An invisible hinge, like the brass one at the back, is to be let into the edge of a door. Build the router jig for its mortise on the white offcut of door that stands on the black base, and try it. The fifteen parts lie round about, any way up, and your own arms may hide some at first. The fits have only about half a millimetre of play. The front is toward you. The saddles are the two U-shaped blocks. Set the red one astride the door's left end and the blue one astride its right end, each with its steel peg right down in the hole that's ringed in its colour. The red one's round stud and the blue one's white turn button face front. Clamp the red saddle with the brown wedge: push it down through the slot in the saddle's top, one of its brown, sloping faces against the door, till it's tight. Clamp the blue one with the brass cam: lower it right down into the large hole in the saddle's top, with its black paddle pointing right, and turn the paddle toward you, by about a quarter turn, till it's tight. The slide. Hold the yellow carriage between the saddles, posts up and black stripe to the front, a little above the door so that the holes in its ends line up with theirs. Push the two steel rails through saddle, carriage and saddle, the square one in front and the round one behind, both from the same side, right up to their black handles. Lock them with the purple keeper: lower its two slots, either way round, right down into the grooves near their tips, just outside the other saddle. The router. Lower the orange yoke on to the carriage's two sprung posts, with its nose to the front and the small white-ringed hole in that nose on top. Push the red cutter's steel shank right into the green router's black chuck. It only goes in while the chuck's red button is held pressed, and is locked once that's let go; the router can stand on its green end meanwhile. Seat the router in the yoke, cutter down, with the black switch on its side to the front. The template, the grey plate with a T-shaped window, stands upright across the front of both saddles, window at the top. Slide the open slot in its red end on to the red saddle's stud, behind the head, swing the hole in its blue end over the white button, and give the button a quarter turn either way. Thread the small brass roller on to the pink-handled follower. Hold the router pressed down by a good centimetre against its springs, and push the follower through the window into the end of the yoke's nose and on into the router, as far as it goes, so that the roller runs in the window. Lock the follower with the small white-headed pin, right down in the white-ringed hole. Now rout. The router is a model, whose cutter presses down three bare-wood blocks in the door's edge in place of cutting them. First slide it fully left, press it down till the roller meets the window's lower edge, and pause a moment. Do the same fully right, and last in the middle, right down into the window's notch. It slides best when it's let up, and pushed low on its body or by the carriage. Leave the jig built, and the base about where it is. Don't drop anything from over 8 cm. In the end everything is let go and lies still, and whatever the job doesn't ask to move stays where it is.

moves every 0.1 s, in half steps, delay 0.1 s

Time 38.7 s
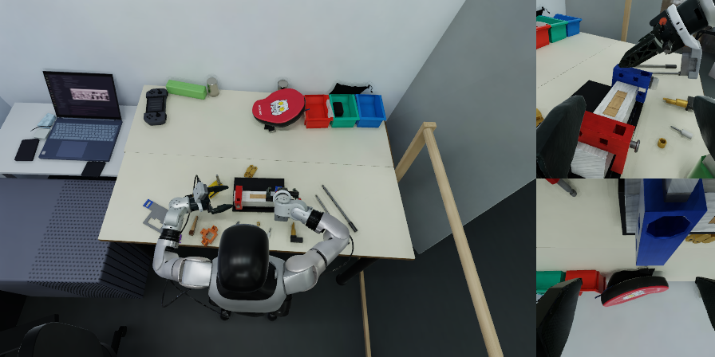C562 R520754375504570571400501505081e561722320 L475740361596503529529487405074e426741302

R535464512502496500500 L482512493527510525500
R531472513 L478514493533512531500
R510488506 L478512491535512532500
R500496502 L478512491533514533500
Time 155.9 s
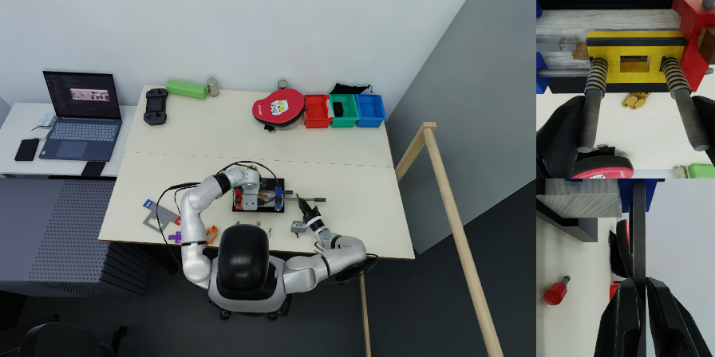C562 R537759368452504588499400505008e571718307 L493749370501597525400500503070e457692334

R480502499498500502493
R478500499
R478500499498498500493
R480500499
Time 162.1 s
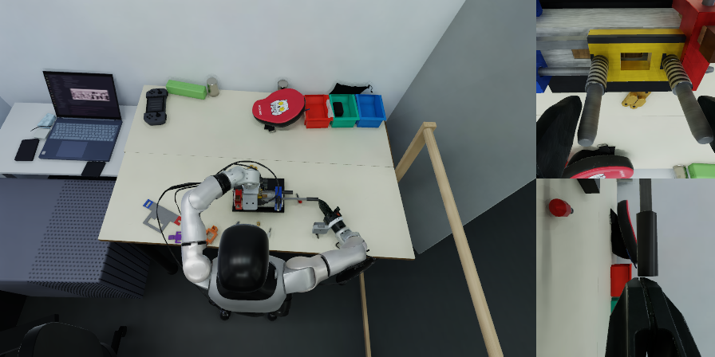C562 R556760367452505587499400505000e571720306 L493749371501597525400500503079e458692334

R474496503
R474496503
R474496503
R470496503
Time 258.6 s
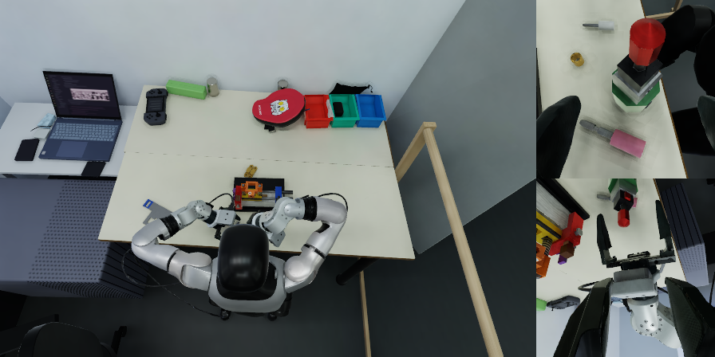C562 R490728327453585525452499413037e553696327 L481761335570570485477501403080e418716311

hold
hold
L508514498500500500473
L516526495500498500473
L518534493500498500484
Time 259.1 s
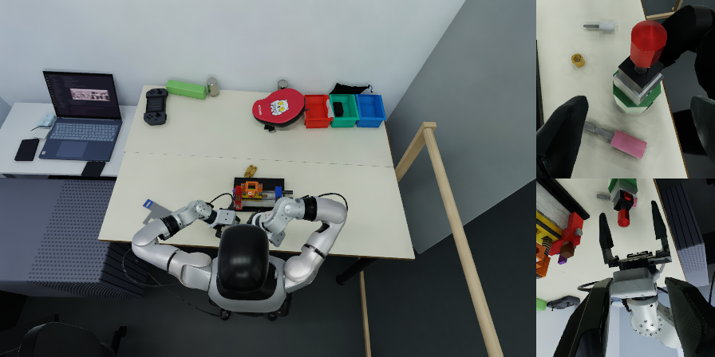C562 R490728327453585525452499413037e553696327 L482762335570570485477502403063e418716311

L512532493
L510526494
L506520496
L506518496
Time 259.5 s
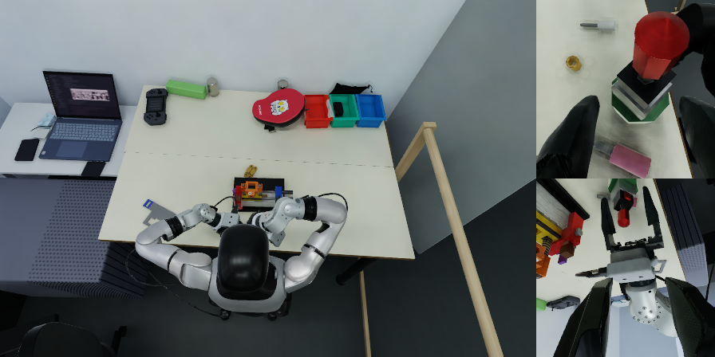C562 R490728327453585525452499413037e553696327 L484766334570570486478503403055e420719312

L508518494
L508520494
L508520494
L506518494
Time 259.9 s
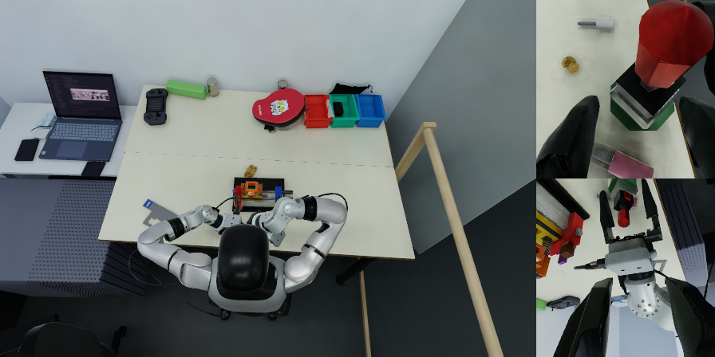C562 R490728327453585525452499413037e553696327 L486768334570570486478503403055e420721313

L502512494
L500508494
L500506494
L500506494
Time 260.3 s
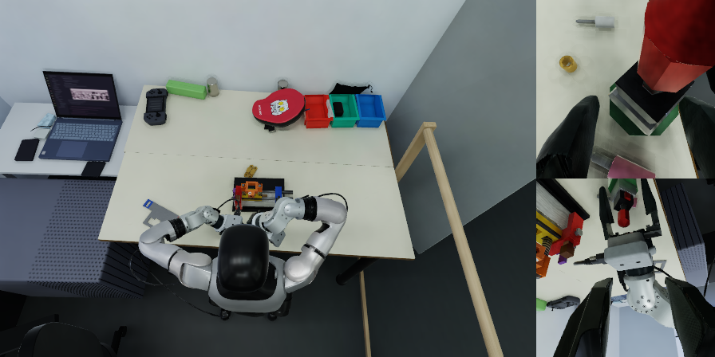C562 R490728327453585525452499413037e553696327 L486769334570570486478503403055e421722313

L500504494
L500502496
hold
hold
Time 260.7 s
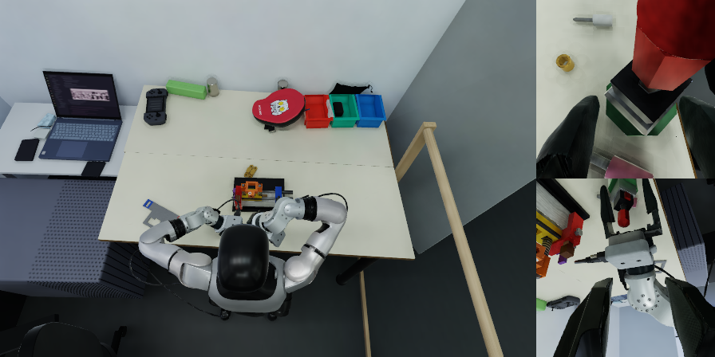C562 R490728327453585525452499413037e553696327 L486770334570570485478502403055e421722313

L502500498498502500460
L502500500500502500460
L500500500500500500460
L500500502500500500461
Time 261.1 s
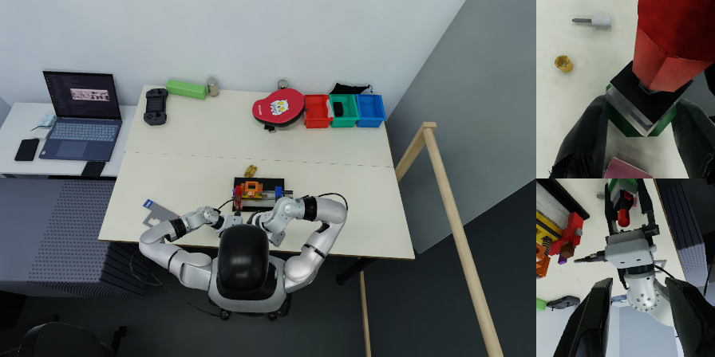C562 R490728327453585525452499413037e553696327 L486770333570570485477502403040e421722313

L500500500500500500461
L500500500500500500461
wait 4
R504494510501502516540 L500482500498498496490
R511488520499502532540 L500464500498496490490
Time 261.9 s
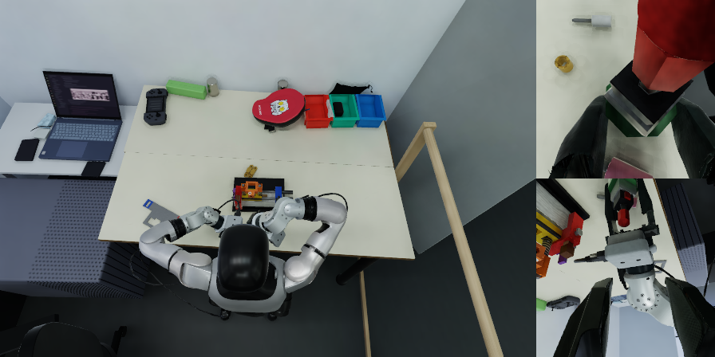C562 R490728327452585524451497413044e554697327 L486770333570570485477502403040e421722313

R515480527504502542529 L504452502493490476490
R513474529508500544510 L512446505490486462490
R513472529510500546500 L514442509488484454490
R515470533510502546500 L513436515490482452490
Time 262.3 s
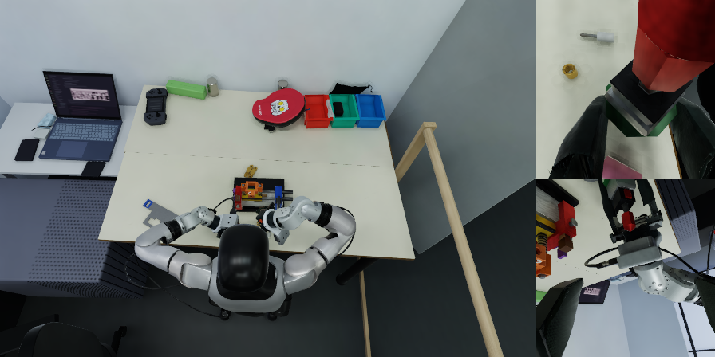C562 R492726331434572522451481415079e562709321 L486764333579560486484498401040e419721310

R518468535510504546500 L513430517492482452490
R518468535510504544500 L513426519492482454490
R520470535510504544500 L513422523492482454490
R521472533508504544500 L513422525490480452490
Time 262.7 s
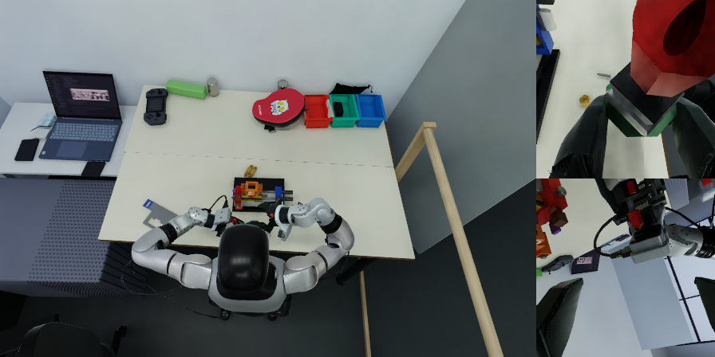C562 R494722336416550523457467416079e563724316 L487754335592538492494494400040e417721306

R525476533506506542500 L513422525490480452490
R525480533506506540500 L513420527490480454490
R525482531504506540500 L513420527490480454490
R523484531504506540500e463544486 L513420527490480452490
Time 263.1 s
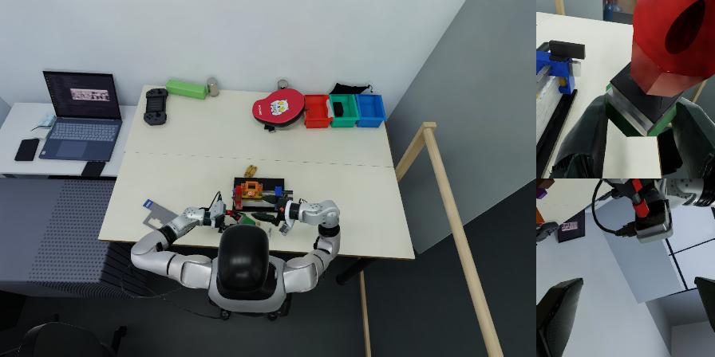C562 R498717341406523526467457416079e556737314 L489743339599513501503487401040e417722304

R525486531502506540500 L513422527490480452490
R523486533502506540500 L513422529490480452490
R521486531502506540500 L511424528490482454490
R519488529502506538500 L509426528490482454490
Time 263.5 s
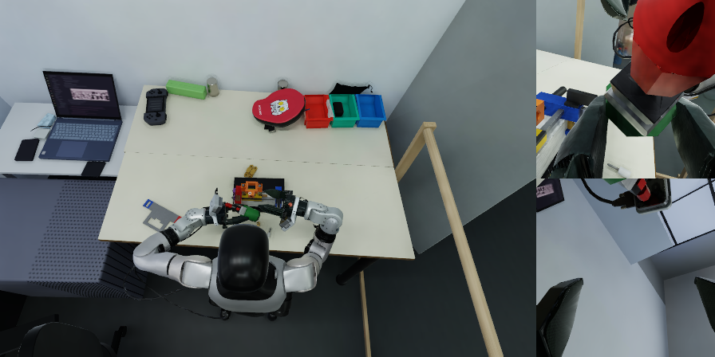C562 R502713346404495528479447418079e549744311 L492732343598488513510477403040e418726304

R519486529502506538500e499520468 L509432528490480454490
R517482527502504540500e508516466 L509434528490480454490
R513480525502502542500 L507438528490480454490
R511476522504500544500 L507440528490480454490e530550501
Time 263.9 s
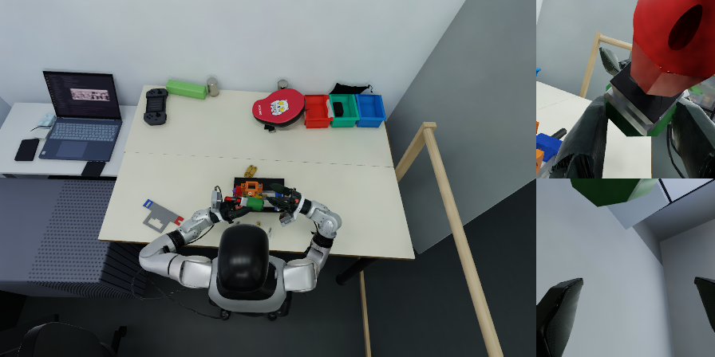C562 R507711352410472532489442420079e547748307 L494722348590465526514467407040e421732304

R513478521504500544500 L505444526490480454490e536552500
R513482521502500542500e491508488 L505446526490480456490
R505488512501500526500e505504488 L503450524492482458490
R498490500503498512500 L503456522490482458490
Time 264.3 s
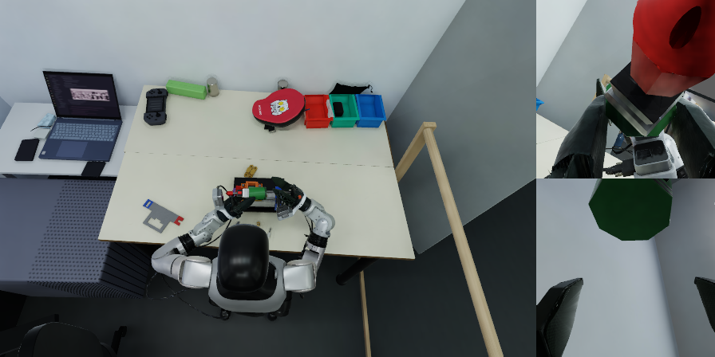C562 R510708357421450535502440420079e543750305 L496714353574445539514455412040e427740305

R492488490506496504500 L501472512495488472490
R490492490504496500500 L502478510497488478490
R489492488504494500500 L504480510495488478490
R489492488504494500500e518496493 L506476508495490474490
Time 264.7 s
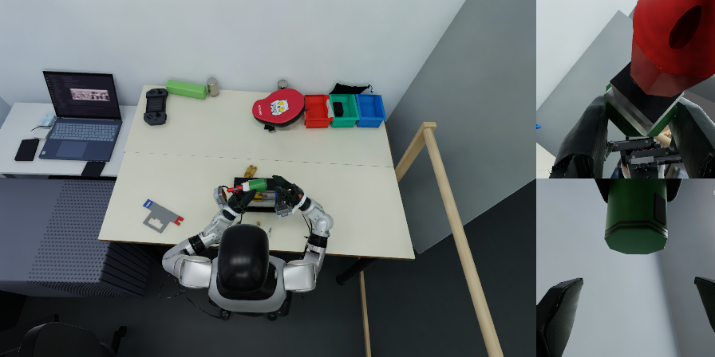C562 R511708358423447536504440420079e545750304 L496710356559436549513448416040e434746306

R492494490e520494493 L502482502499494484490
R494496494 L502484502499494484490
R496496498 L504482502499494482490
L506478504499492478490
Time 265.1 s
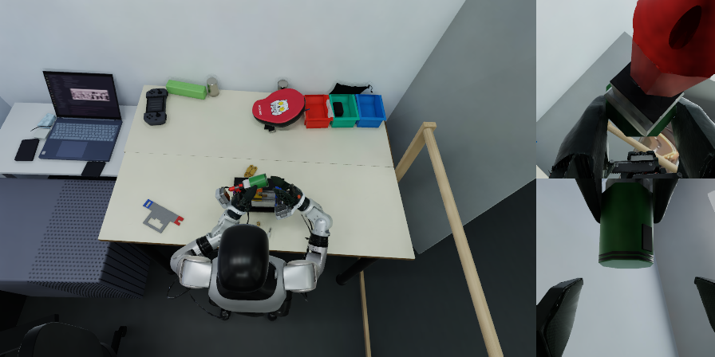C562 R510707357422446533506441419079e546750303 L496708358550432554512444418040e439749306

L506480502499492480490
L504484498499494486490
Re514496495 L504490494502498494490
Re514496493 L504492492
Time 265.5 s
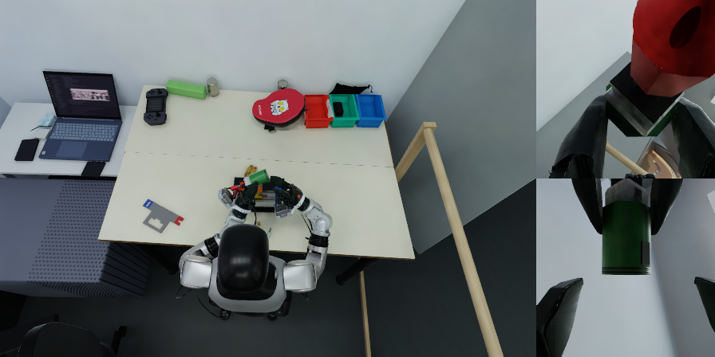C562 R510707357422446533506442419079e547750303 L497706360539429558509440421040e445751307

L504492492
L504492490
R502502502 L504492490
R502502500 L504492492
